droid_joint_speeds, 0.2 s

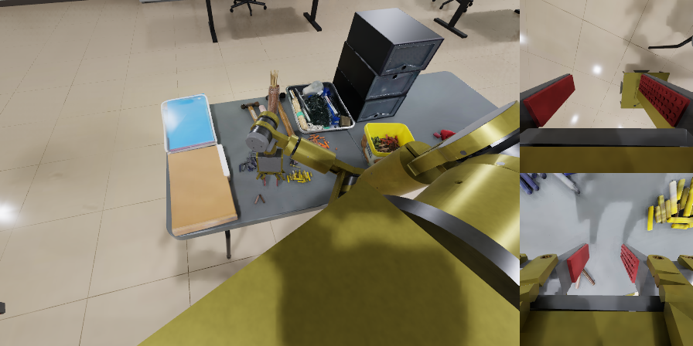R joints -74 87 -122 93 7 -107 -108, 440 -373 38, 0 -8 -100, -64 -76 6, 47. L joints -122 -83 108 -115 -25 142 -32, 411 439 252, -1 0 -100, 0 -100 0, 83. Torso joints 295. Base. Head -35 54. Camera 51 -38 824, 47 -34 -81, -58 -81 0

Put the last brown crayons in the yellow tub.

[-0.16, 0.29, -0.32, 0.30, 0.04, -0.02, -0.09, 0.43, 0.00, 0.00, 0.00, 0.00, 0.00, 0.00, 0.00, 0.00, 0.000, 0.000, 0.000, 0.00, 0.00, 0.00]
